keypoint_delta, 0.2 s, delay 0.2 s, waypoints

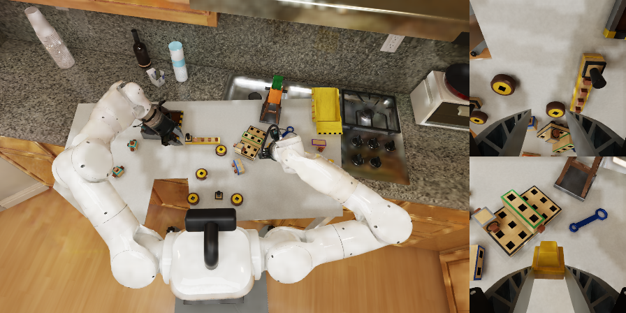R 175 927 538, -4 84 54, 95 -13 27, 31. L -196 940 593, 50 87 -1, -4 3 100, 36. Camera 1085, 2 88 48, 100 -2 0

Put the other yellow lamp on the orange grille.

R547501499541485527484492507 L501501500499499503499499494
